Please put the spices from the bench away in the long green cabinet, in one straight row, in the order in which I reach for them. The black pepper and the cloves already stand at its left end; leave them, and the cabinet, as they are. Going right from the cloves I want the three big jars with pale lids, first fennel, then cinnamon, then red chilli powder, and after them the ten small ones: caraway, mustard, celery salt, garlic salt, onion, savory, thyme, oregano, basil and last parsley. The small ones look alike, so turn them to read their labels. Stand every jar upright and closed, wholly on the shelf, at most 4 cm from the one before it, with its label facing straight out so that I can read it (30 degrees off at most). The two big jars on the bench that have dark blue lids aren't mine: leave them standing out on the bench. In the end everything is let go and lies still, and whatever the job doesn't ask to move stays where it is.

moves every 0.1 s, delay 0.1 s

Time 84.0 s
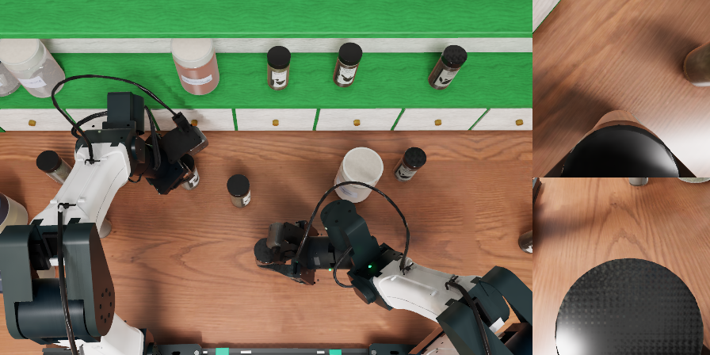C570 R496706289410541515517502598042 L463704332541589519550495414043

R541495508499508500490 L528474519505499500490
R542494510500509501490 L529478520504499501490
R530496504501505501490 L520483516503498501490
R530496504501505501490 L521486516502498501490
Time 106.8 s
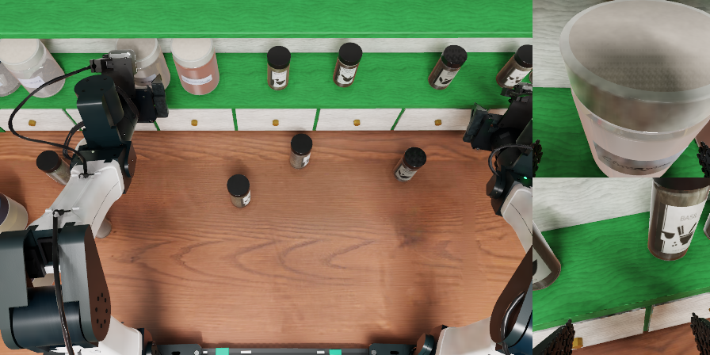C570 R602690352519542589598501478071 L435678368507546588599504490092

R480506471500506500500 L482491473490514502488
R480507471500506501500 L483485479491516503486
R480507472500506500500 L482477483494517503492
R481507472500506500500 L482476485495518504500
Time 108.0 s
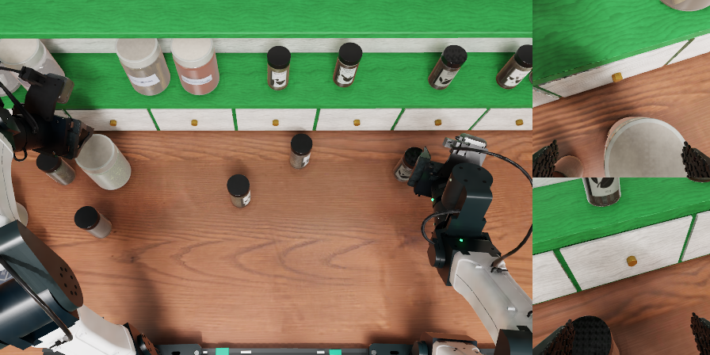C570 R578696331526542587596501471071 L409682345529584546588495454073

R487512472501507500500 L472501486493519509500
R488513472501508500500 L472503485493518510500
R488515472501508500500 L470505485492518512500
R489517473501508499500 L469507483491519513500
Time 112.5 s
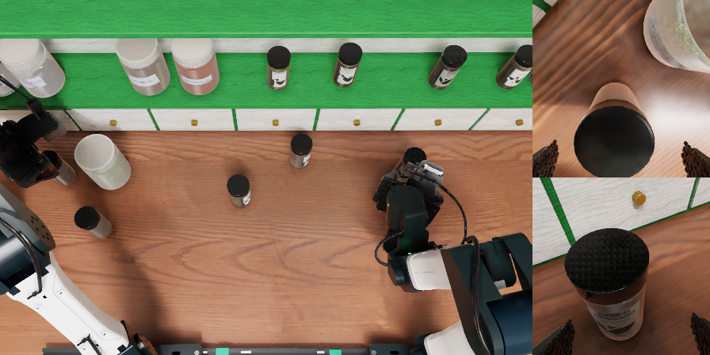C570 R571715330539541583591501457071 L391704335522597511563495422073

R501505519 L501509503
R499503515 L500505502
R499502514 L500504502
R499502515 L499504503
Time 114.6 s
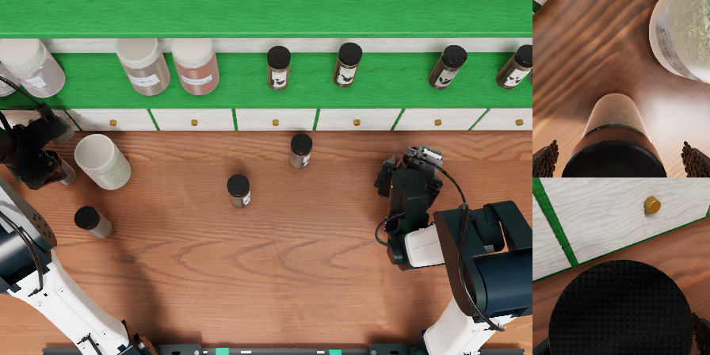C570 R572718338537541583591501459071 L392709336522597511563495422073

R500500500500500500460 L500499501501500501460
R500500500500500500480 L500499499500500500480
R500500500500501500490 L501500498500500500489
R500500500500501500490 L501499499500500500489
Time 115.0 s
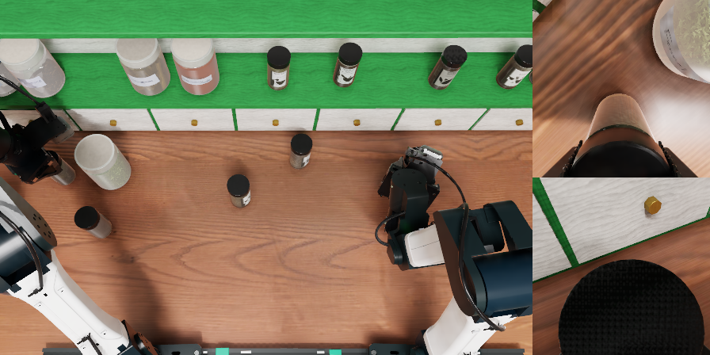C570 R572718338537541583591501459042 L392709337521597512563496423044

R500500500500501500490 L501500499500500500489
R500495499 L500489500
R500490499 L499478502
R503475501500499500490 L504462494500495501490
R506461503 L506448491503489503490
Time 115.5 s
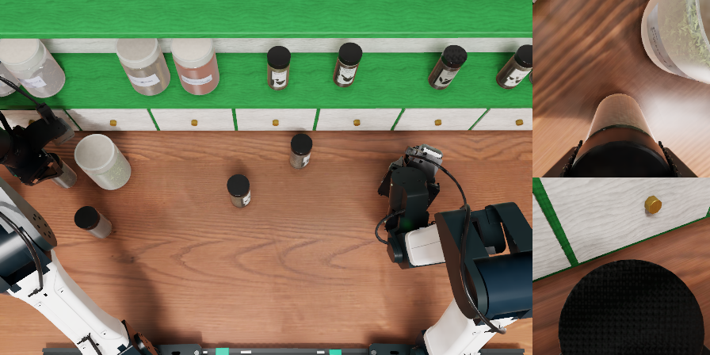C570 R573718337538544581591499459042 L393707335523597508564492423044

R513448512505495501490 L513440483504482503490
R517441520507492501490 L519435477505478504490
R520445522505489500490 L522442475504475503490
R519448522504486500490 L523452474502473501490
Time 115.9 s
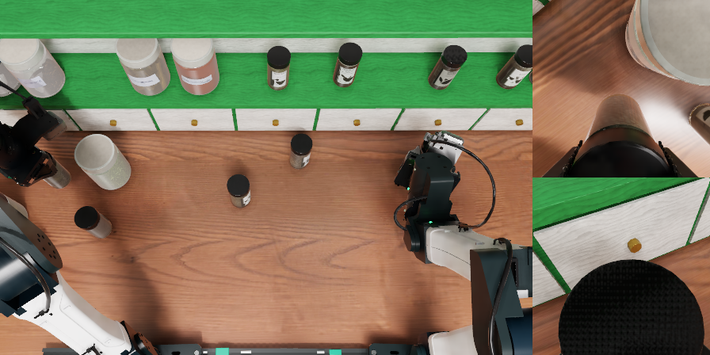C570 R580704340536544582592500460042 L398691329517597515577496436044

R517451522504485500490 L523461476501473500490
R516452521505484500490 L523466479501474500490
R508460517505485500490 L518472485501479500490
R508461517505485500490 L518476488501480501490
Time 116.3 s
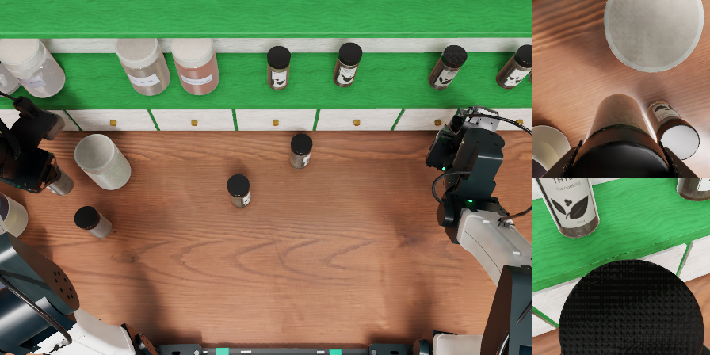C570 R589694346528544585595500468042 L405682323513597518590496457044

R510459518504485500490 L520479489501479501490
R510461517505487499490 L518482490501482501490
R509465518505487499490 L521482492502480501490
R508475517502487500490 L525485492502477501490
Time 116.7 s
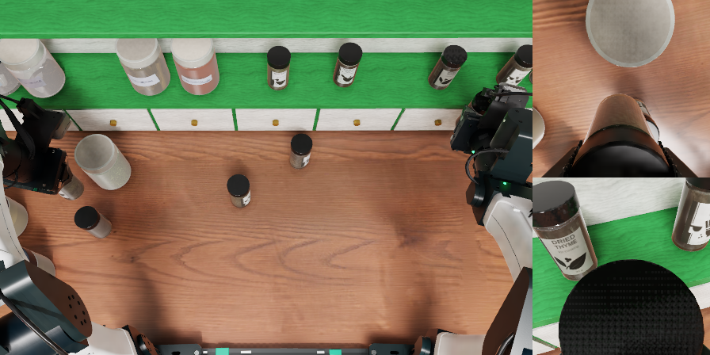C570 R595683351520542589598501478042 L411679320510598519596495473044

R511481518501488500490 L530489495502475502490
R510483520502488500490 L530490498503472502490
R508488522502488500490 L529494500503470502490
R507493523502489500490 L528497501502469502490
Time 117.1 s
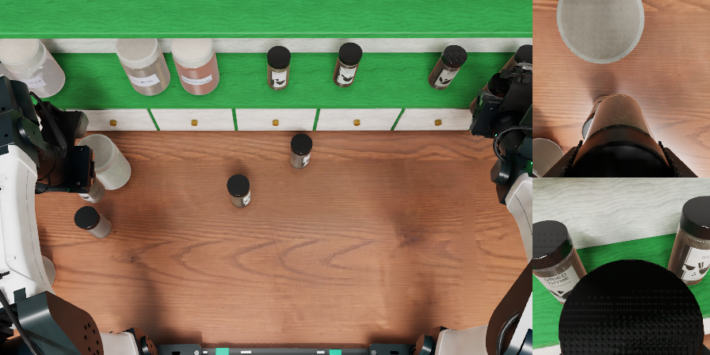C570 R600679358512542590599501486042 L422679320505598520600496494044

R503500524502491500490 L527499502502468502490
R499504524501492500490 L525500504503468502490
R493506525501494500490 L524501505504467502490
R490504527502496500490 L523501506504467502490
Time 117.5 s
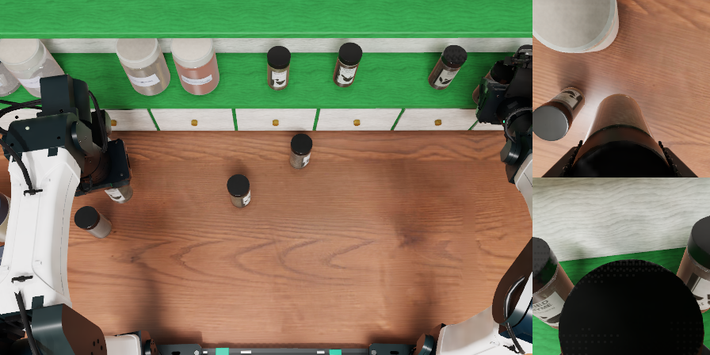C570 R603683365507544590600502492042 L433682321499598519598498519044

R490502528503497500490 L522500510504468502490
R490501530503497500490 L522501514503468503490
R493501528502499500505 L521506517502469503490
R494501526 L521505520504469503490
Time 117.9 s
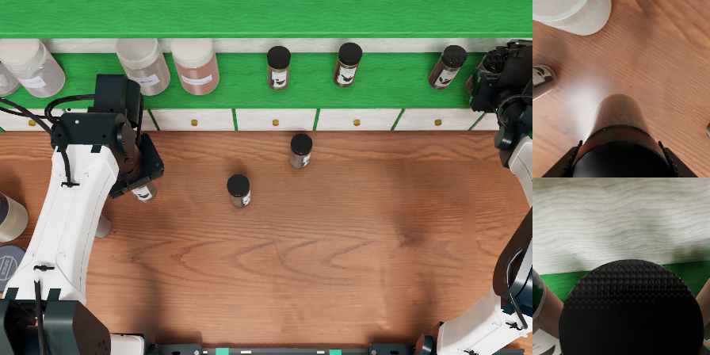C570 R602686374504543590600501495042 L442686323492598516590500544044

R495505521 L520503521505470503490
R495509516 L520502523506471503490
R500506508 L519504524506472502490
R504501503 L519506523505473502490
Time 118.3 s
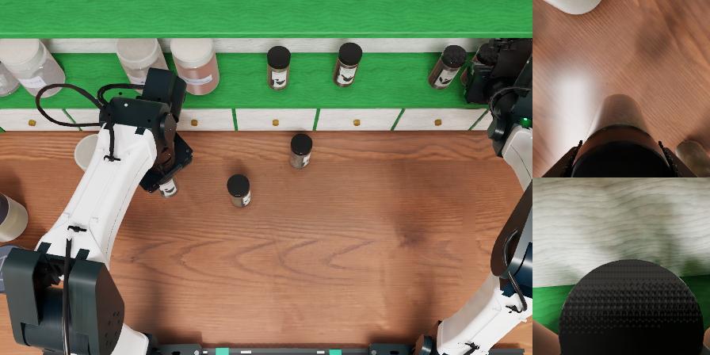C570 R602688378504542591600501495042 L450692328486598513575502566044

R503500502500500501516 L518508523505474502490
R500500503500499501516 L518509524505475503490
R501500502500500501510 L516512523505477503490
L514515522505479503490
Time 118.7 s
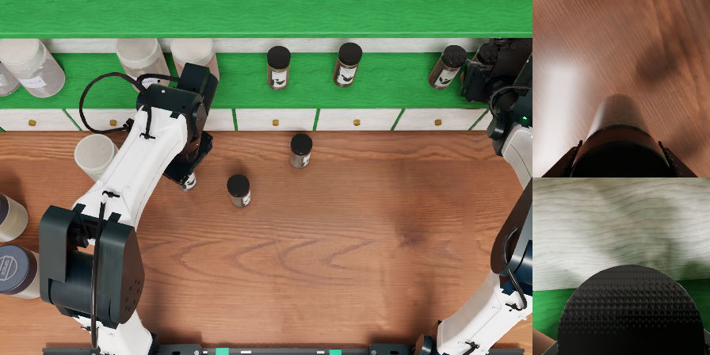C570 R602688379504541591600501495057 L456698333482598510559502581044

R500501496 L508519515505484502504
R500501491 L504523511505489502500
R500499480 L500519507504493502500
R500498468 L497519500500496503500
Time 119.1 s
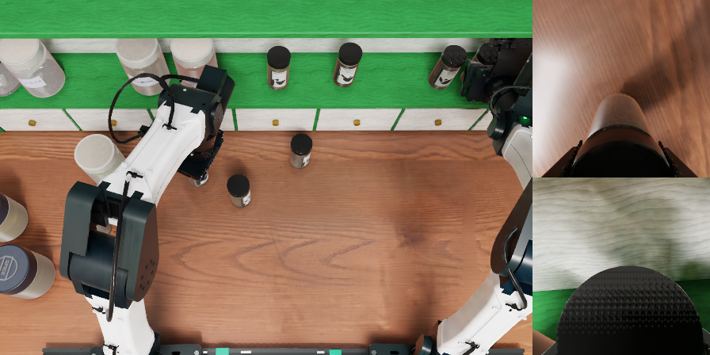C570 R602689378505542591600501494057 L459706336481598511547499588044

R494493461501497500500 L496512500500498503490
R488484462503495500500 L497505501500499503490
R479486465503491499500 L497500502501500503529
R472493468502488500500 L497500502501500503529
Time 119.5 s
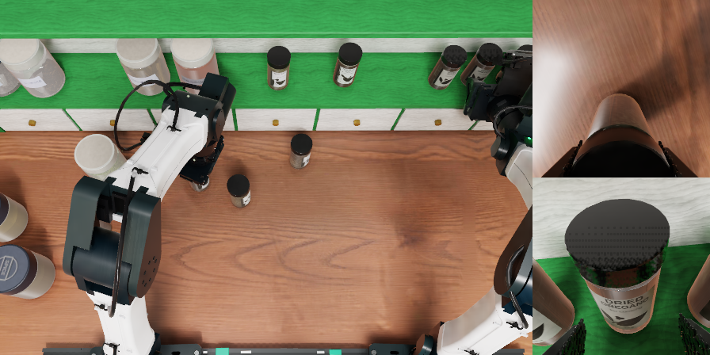C570 R601688367503542590600502496057 L459709335481598510546500589055

R467500471501486500511 L497500502501500503517
R464504473501485500511 L497500502
R461504475502484500509 L500491501
R459504477502483500500 L503483499
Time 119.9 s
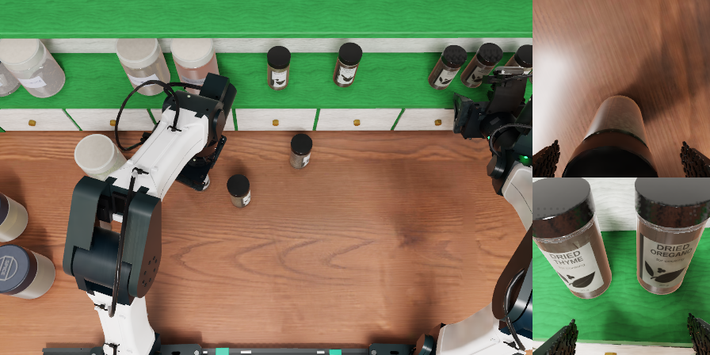C570 R594690359493543590600502507069 L458708335479597511546500589072

R460503479501484500500 L504469498
R459503480501484500500 L504455500
R463501482502485500500 L503451503505500498500
R462503481502485500500 L494454500507500498500
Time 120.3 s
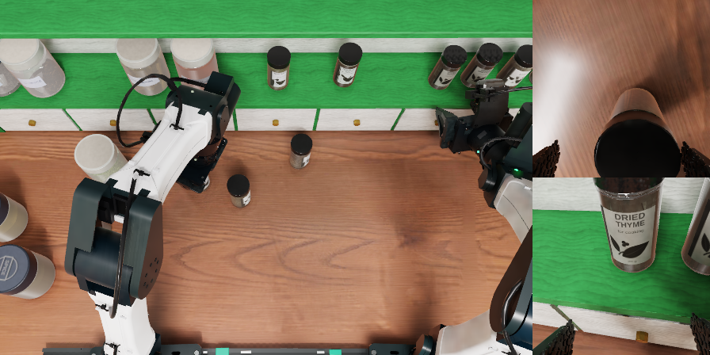C570 R585693355482543588598502519071 L458703331476597505546507588072

R460504479502484500500 L485459496508500497500
R456506477502483500500 L476466490506500498500
R455506477502482500500 L469474484503500499500
R455506476502482500500 L465481480
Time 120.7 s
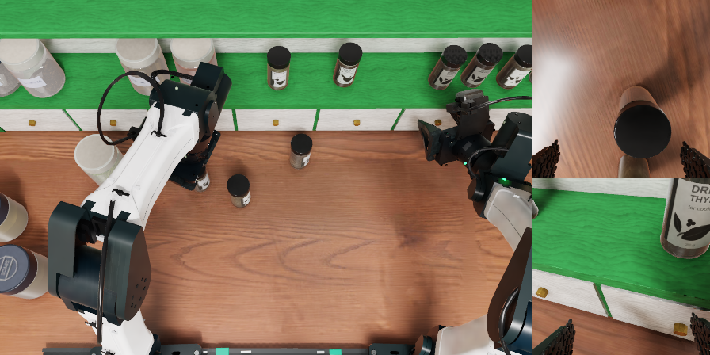C570 R575696350470543585595502532071 L454694330478597511545500589072

R455506476502482500500 L465484479
R456505475502482501500 L466484479
R456506475502482501500 L467485480502502499500
R457506475502482501500 L467486480501502499500
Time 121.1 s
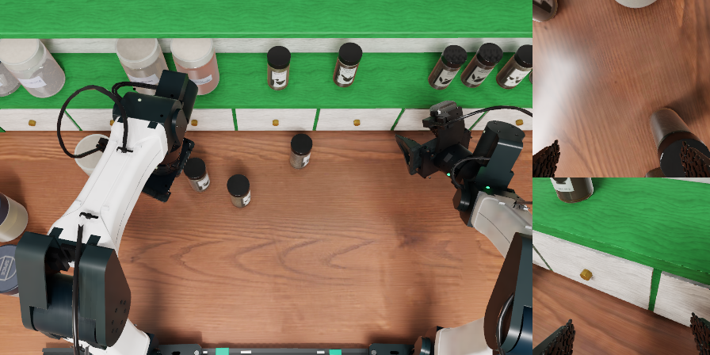C570 R564699345458542580589502546071 L443691322478597508544502590072

R456506474502482501500 L467487481502503499500
R457506474502482501500 L468488482502503499500
R457506474502482501500 L469489481502503499500
R458507474502482501500 L470490482502503499500
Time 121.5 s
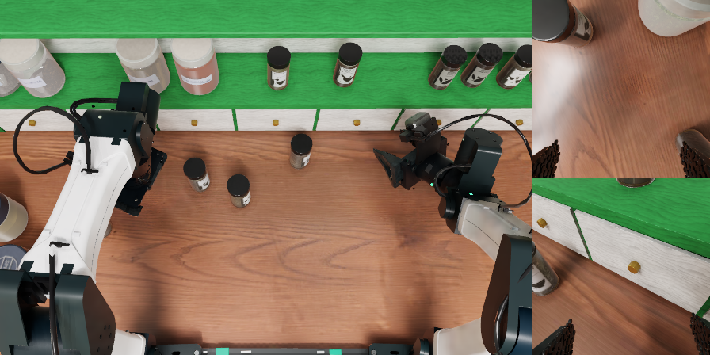C570 R553702340446542573581502559071 L432689316477597508542503591072

R458508474501482501500 L470491482502503498500
R458511475500483501500 L470493482502503498500
R459513476500483501500 L471495482502504498500
R470513479499488501500 L482495488502504498500
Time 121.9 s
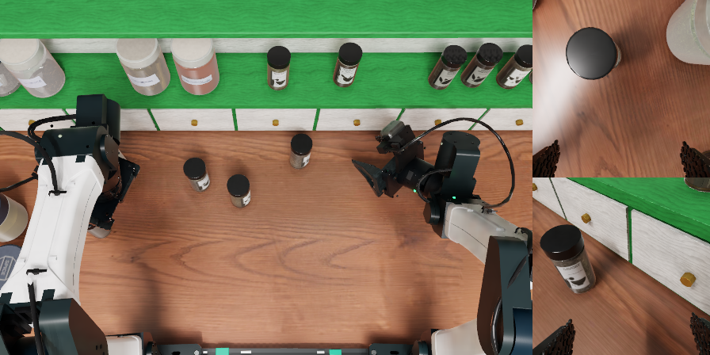C570 R541702337435540565571500571071 L421689310477597508541502591072

R474516482497490501500 L485498491502504498500
R475515485497491501500 L486501493502504498500
R474515486497491501500 L485503491502503498500
R479511488498493501500 L489500493502503499500
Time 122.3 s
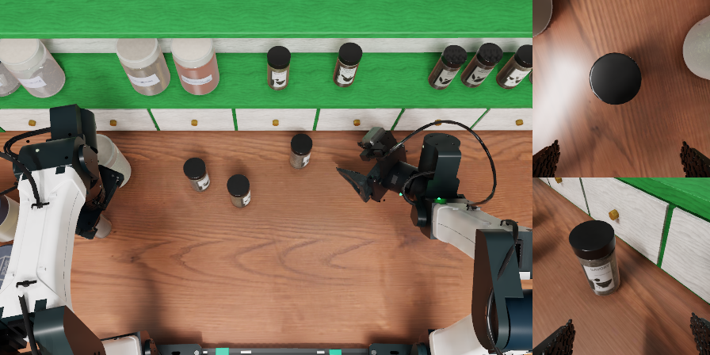C570 R535706335431541559565501576071 L416691307478597507542503591072

R483508492499495501500 L494501496503503499500
R485508494499496501500 L496501499503503499500
R486509495498497501500 L496502498503502498500
R488508497498498501500 L496502499503502498500
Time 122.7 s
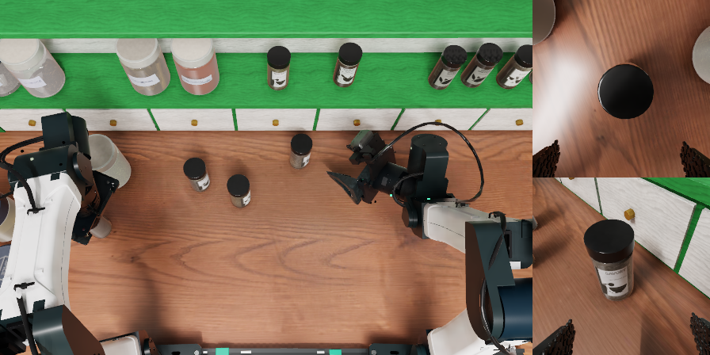C570 R531708334428540557562500578071 L414693307477597508543503590072

R488506498 L497503499502502498500
R488505500 L497503499502502498500
R490504500 L497502499502501498500
R493502500
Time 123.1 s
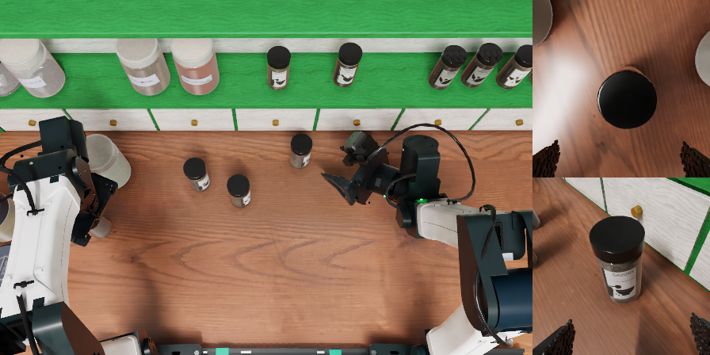C570 R529710335428541556562501579071 L413695306478597508543502590072

R495500499
R494499499 L500498500
R494499499 L500498500
R495499499 L500497500
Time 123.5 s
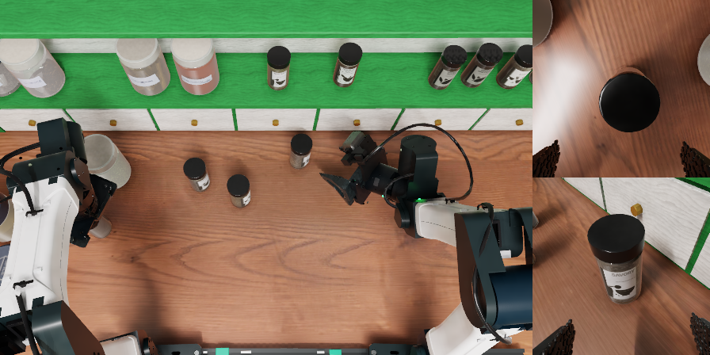C570 R528710335428541556562501579071 L413696306479597508543502590072

R496499499 L500497501
R498500499 L500497501
L500497501
hold
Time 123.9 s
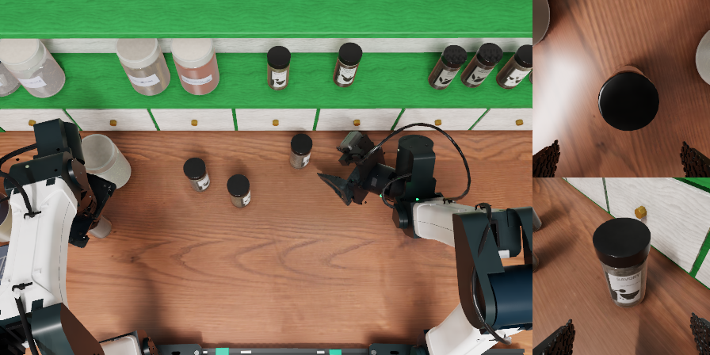C570 R527710335428540556562501579071 L413695306480597510544500590072

hold
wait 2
R497502501499501500500 L499501501
R494503502499503500500 L498503502
R488507506499507500500 L496509504
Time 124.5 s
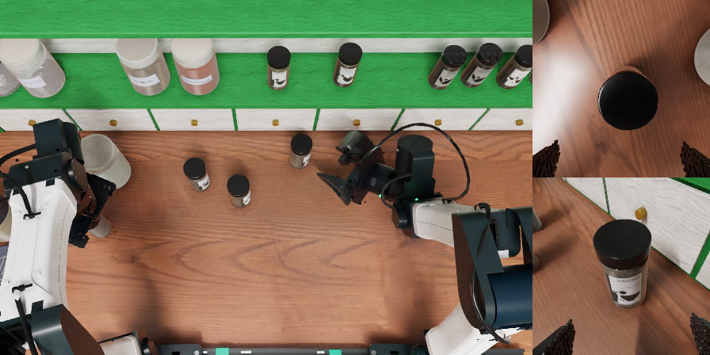C570 R526710335428540556562501579071 L413695307480597511544499590072

R484510509498511500500 L495515504
R483517511496512500500 L495522502
R485520512495513499500 L495527500496501499500
R493516511495511499500 L497524498495501499500
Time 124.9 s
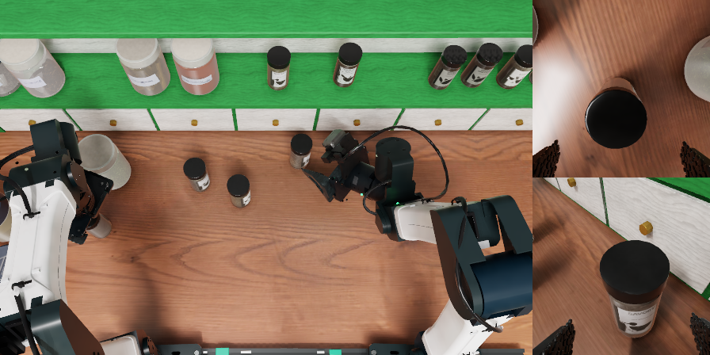C570 R518713338432539561567501574071 L410698309478597514543497590072

R495509514498508499500 L498522497495501499500
R496505516500506500500 L498520498496501499500
R494506514500504500500 L498520497496500499500
R494506510 L499519496496500499500
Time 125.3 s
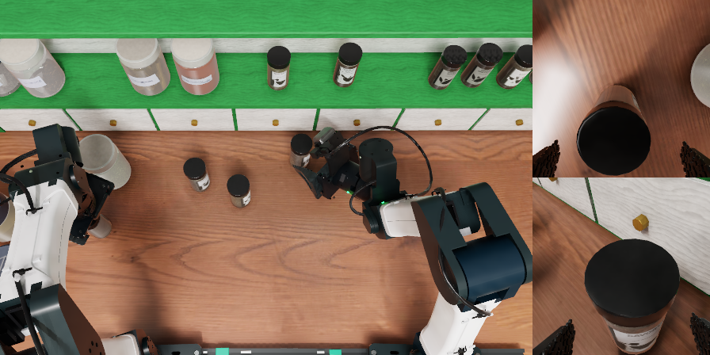C570 R516716341435541564571502570071 L409703310478597514544497590072

R497504507 L500515496496500499500
R498502507 L500514496496500499500
R497503507 L500514497496500499500
R495503507 L499516497496500499500
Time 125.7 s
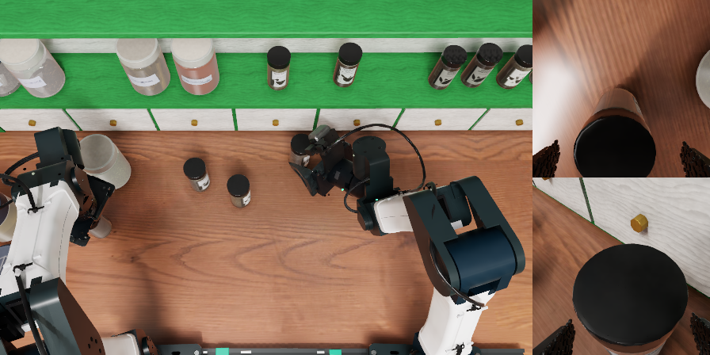C570 R514717343436541565572502570071 L409704310478597514544497590072

R495503507 L499516497496501499500
R496503507 L500515496496501499500
R498502505 L501513496496501498500
R500501503 L501511496496500498500
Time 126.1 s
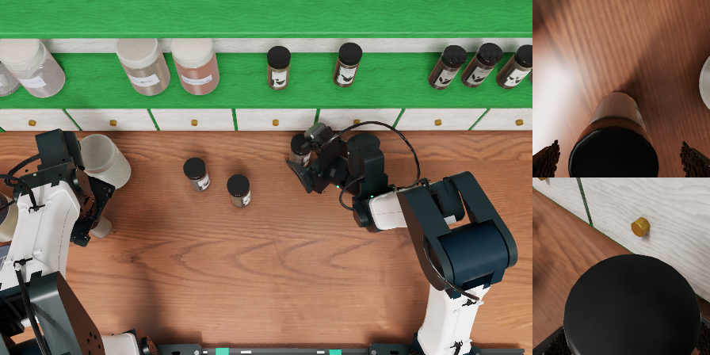C570 R512718345436541565572502570071 L408706310478597513544497590072

R501500502 L501510496496500499500
R501500502 L501509497497500499500
R501500502 L501509497497500499500
R501500502 L501508497497500499500
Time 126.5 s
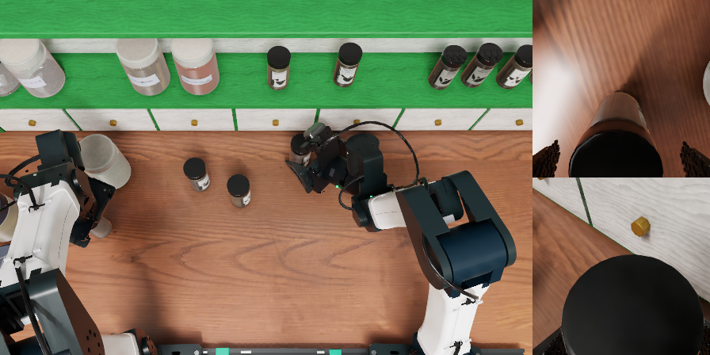C570 R512718345436541565572502570071 L408708310479597512544499590072

R501500502 L501505498
L501502499
hold
hold
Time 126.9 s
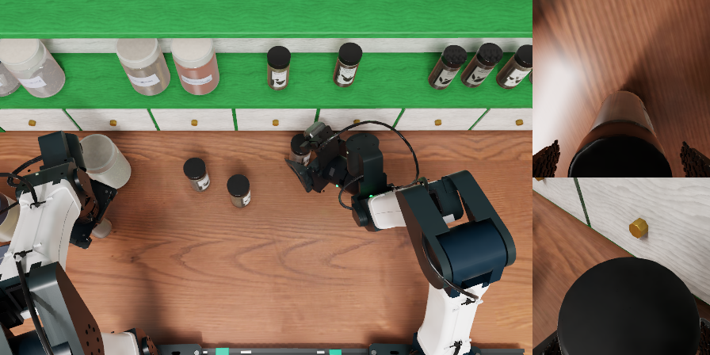C570 R512718345436541565572502569071 L409709309479597510544500590072

hold
R500500500500500500461 L500500500500500500460
R500500500500500500461 L500500500500500500460
R500500500500500500481 L500500500500500500481
R500500500500500500490 L500500500500500500489
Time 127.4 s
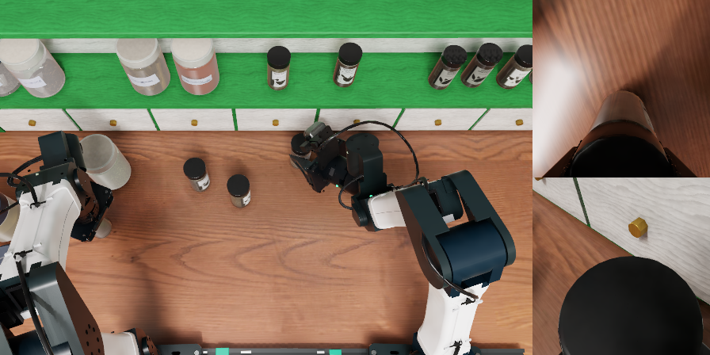C570 R512718345436541565572502569043 L409709309479597510544500590044

R500500500500500500490 L500500500500500500489
R500500500500500500490 L500500500500500500489
R500493500 L500489503
R501486501 L499479505
R511471503500503500490 L509469506501505500490
R522456504501507500490 L519461511504510501490
R531448507504512501490 L526466508506514502490
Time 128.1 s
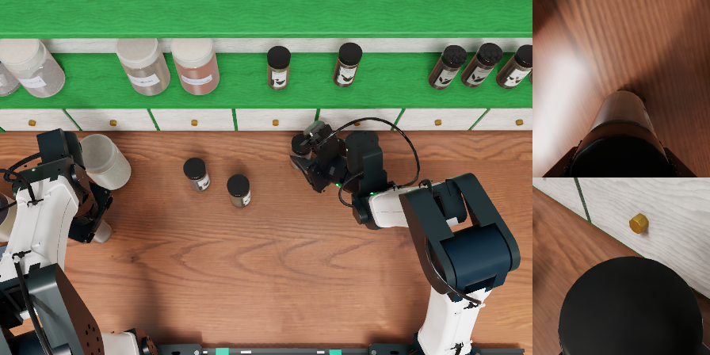C570 R514716344438546564573504568043 L411706306482598505546505588044

R539448509506516501490 L528472506508516502490
R535466504503515501490 L522480503507513501490
R536476500500516500490 L523488496503513501490
R539479500499518500490 L526492493501515500490
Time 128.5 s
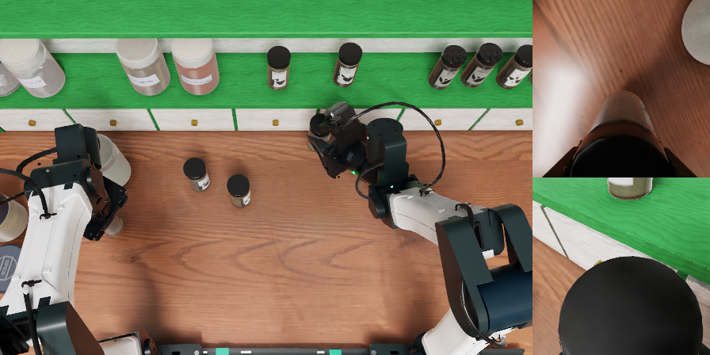C570 R523702348447541574582502557043 L419700308482597513559500581044

R536479500500516500490 L524492495502513500490
R536473504501517500490 L523491496503514500490
R537472504500518500490 L525492495502515500490
R534471505501516500490 L524492495502514500490
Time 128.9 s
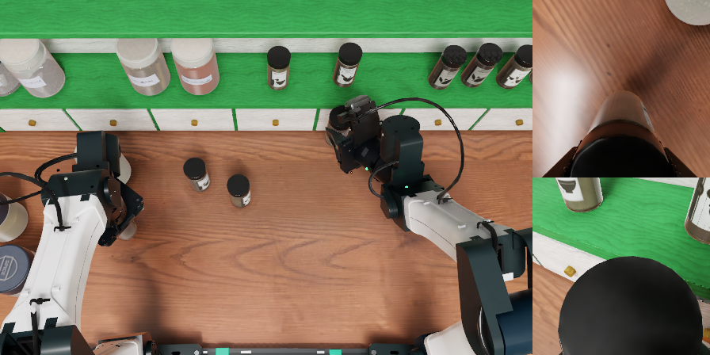C570 R532697348460544580590503544043 L428700306484597515570500571044

R533466508504516500490 L527493494502515500490
R532465509505515501490 L530493492502517500490
R533464509505516501490 L533493491501519500490
R534464509505516500490 L534493492502520500490
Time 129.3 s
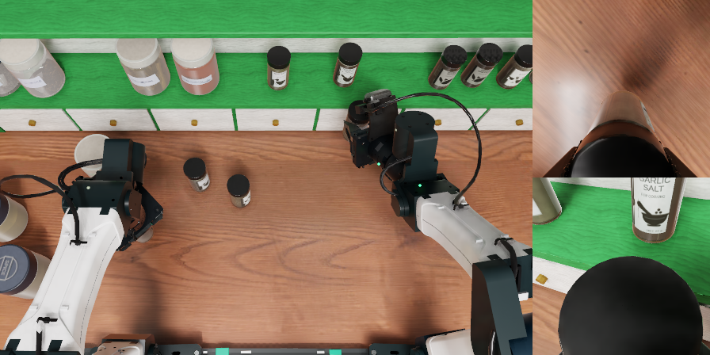C570 R541692350472545585595502530043 L438699304487598518581500558044

R534464509505516500490 L534494492502520500490
R535465508505516500490 L534494491502520499490
R536466509505517500490 L534494491502519499490
R536466509505517500490 L534494491501520499490
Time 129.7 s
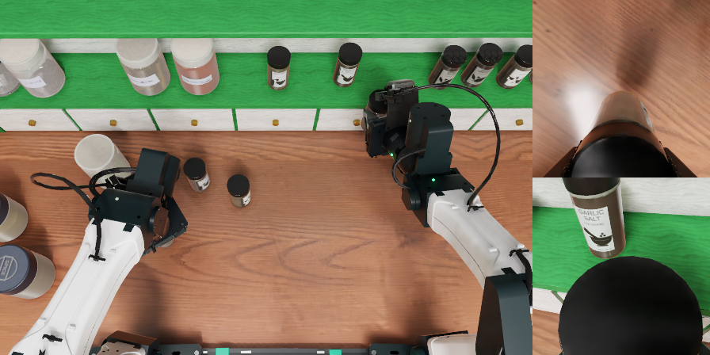C570 R550687353485545588599502516043 L450699302491597520592500539044

R536468511505517500490 L535494490501520499490
R536469512505517500490 L534495490501520499490
R536473515505517500490 L535494491502520499490
R535480517504516500490 L535493492502520499490
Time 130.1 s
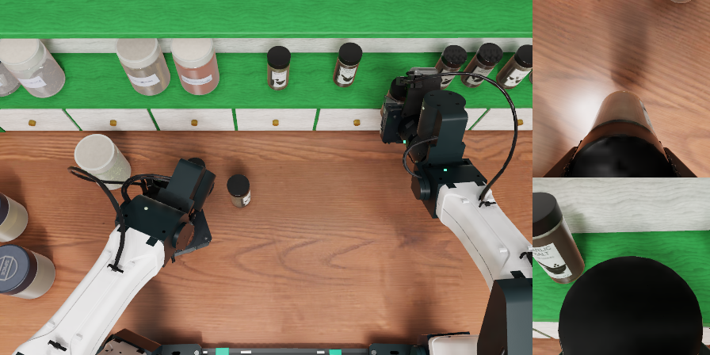C570 R559681357499543590600501501043 L462699299496598521598501518044

R532492520503514500490 L536492493502519499490
R529503521501513500490 L537491495502519499490
R523508523500509500490 L538493496502519498490
R518505526501506500490 L539492498503520498490
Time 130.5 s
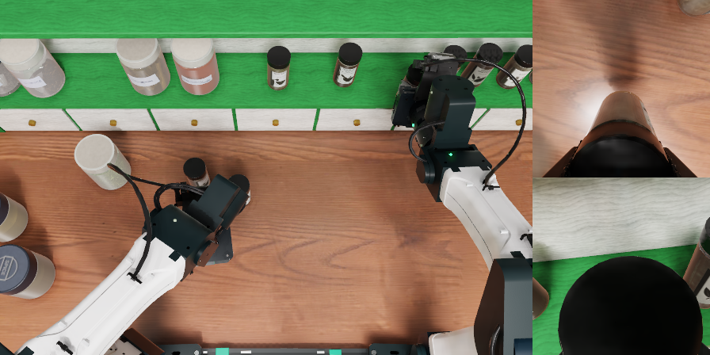C570 R566682364509544590599501489043 L472700294499598520600502496044

R514502528503504500490 L538497498503519497490
R512501529503503499490 L537503497503519496490
R512501528502503499505 L528510498503514497505
R512501527502503499500 L519518496501510498500
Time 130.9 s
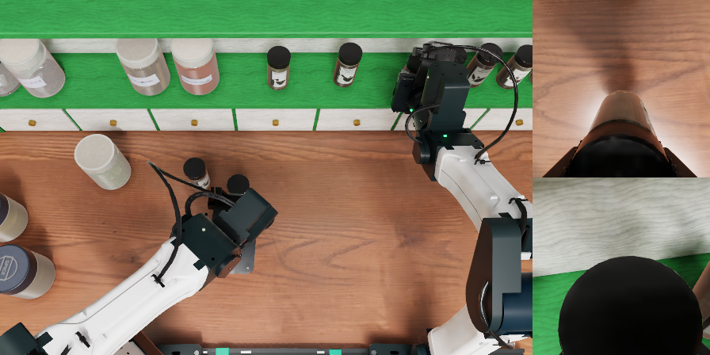C570 R567686373511543589599501488043 L484702293506597523597499478044

R512503520502503499500 L508521495500506500500
R511507513502502499500 L504517496499504500500
R505504507 L501508499
R500500504 L500502501
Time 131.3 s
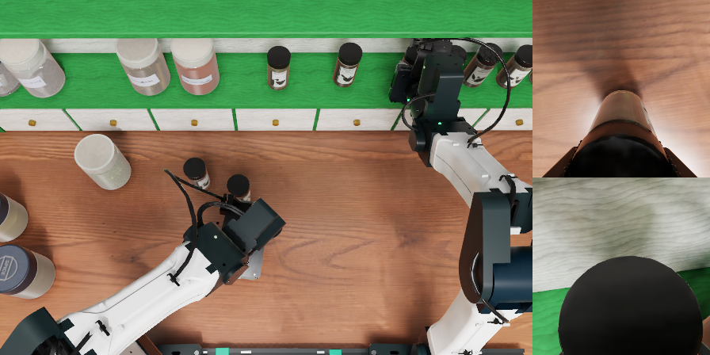C570 R568688378511542590599501487043 L485709292506598521597500474044

R500499502500502499514 L501499502501502499529
R501499501500502500513 L502498501501501499529
R502499501500502500508 L501498500500501499516
L501498500
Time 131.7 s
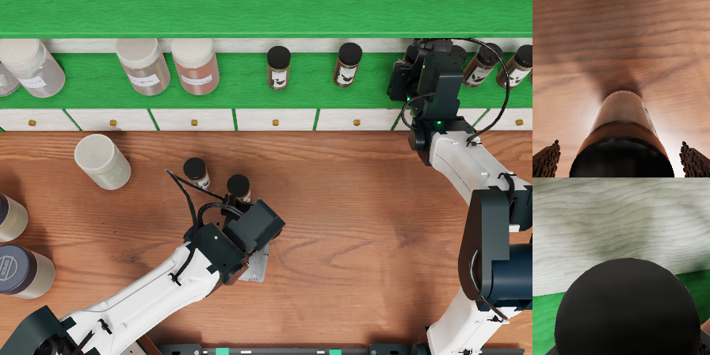C570 R569689379513542590599501486055 L485709292506597521596500473072

L501498500
L501498501
L501498501
L501498501
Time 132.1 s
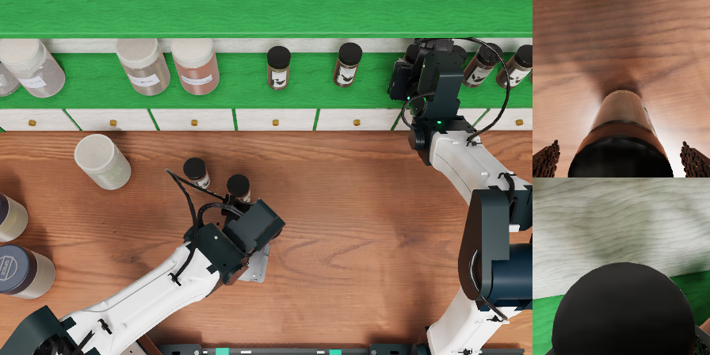C570 R569688379513541590599501485055 L485709291506598521596500472072

R499501494 L501492499
R498501490 L500487498
R497500479 L500472495
R496498469 L503458496503499498500
